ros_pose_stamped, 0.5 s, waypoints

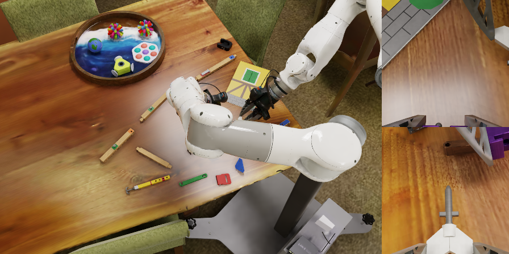R 341 31 43, 29 63 -72, 85 -52 -11, 27. L 417 75 50, -15 -56 -82, -87 47 -16, 24. Camera -33 693 1204, 36 -36 -86, -71 -70 0
right_pose: {position: {x: 0.3412, y: 0.0314, z: 0.0429}, orientation: {x: -0.820, y: -0.436, z: -0.294, w: 0.226}}
right_gripper: {position: 0.0269}
left_pose: {position: {x: 0.4165, y: 0.0753, z: 0.0499}, orientation: {x: 0.469, y: -0.829, z: 0.218, w: 0.211}}
left_gripper: {position: 0.0239}

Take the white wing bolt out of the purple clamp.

right_pose: {position: {x: 0.3328, y: 0.0282, z: 0.0376}, orientation: {x: -0.812, y: -0.455, z: -0.308, w: 0.194}}
right_gripper: {position: 0.0000}
left_pose: {position: {x: 0.4185, y: 0.0537, z: 0.0450}, orientation: {x: 0.477, y: -0.835, z: 0.172, w: 0.213}}
left_gripper: {position: 0.0000}
